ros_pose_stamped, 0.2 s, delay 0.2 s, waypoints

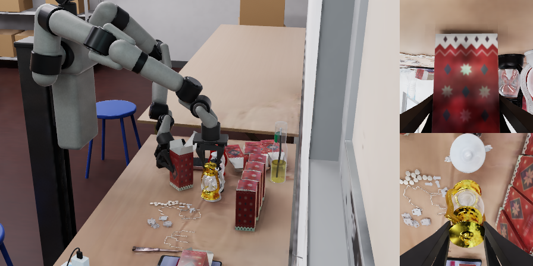R 533 -207 153, 0 1 -100, 99 14 1, 37. L 395 -78 69, 61 -59 -53, 68 73 -3, 58. Camera 880 -1660 850, -24 90 -37, 97 25 0
right_pose: {position: {x: 0.5330, y: -0.2074, z: 0.1532}, orientation: {x: -0.655, y: -0.756, z: -0.004, w: 0.001}}
right_gripper: {position: 0.0366}
left_pose: {position: {x: 0.3949, y: -0.0781, z: 0.0692}, orientation: {x: 0.316, y: 0.816, z: -0.189, w: 0.445}}
left_gripper: {position: 0.0578}

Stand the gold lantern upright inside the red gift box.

right_pose: {position: {x: 0.5307, y: -0.2106, z: 0.2469}, orientation: {x: -0.660, y: -0.751, z: 0.000, w: -0.004}}
right_gripper: {position: 0.0266}
left_pose: {position: {x: 0.3951, y: -0.0782, z: 0.0696}, orientation: {x: 0.316, y: 0.818, z: -0.189, w: 0.442}}
left_gripper: {position: 0.0526}
